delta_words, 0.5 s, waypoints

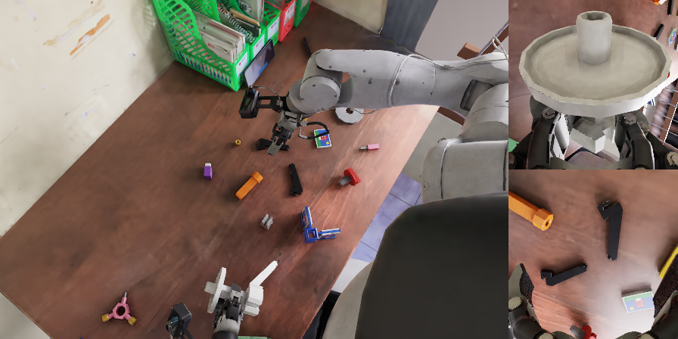R 54 791 408, -35 94 -2, 23 11 97, 121. L -49 814 13, 8 66 75, 33 -73 60, 28. Camera 903, 0 93 36, 100 0 0

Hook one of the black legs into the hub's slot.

R right 18 down 31 away 14 tipaway 5 cw 1 tipright 6 L tipaway 0 close 28
